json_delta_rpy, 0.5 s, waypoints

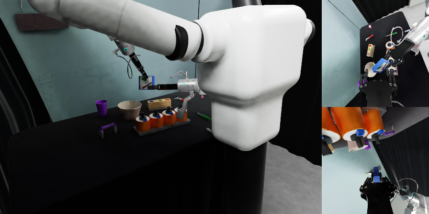R 437 84 213, 78 62 -14, -56 78 28, 21. L 462 115 289, 34 -54 -77, -91 1 -41, 71. Camera -438 532 525, 80 -46 -39, -50 -87 -1

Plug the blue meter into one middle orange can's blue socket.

{"right": {"position": {"x": 0.2, "y": -0.5, "z": -0.6}, "rotation": {"roll": -0.1, "pitch": 0.2, "yaw": -0.1}, "grip": 0.00}, "left": {"position": {"x": -16.3, "y": 22.3, "z": -20.4}, "rotation": {"roll": 2.1, "pitch": -30.7, "yaw": -13.2}, "grip": 1.00}}
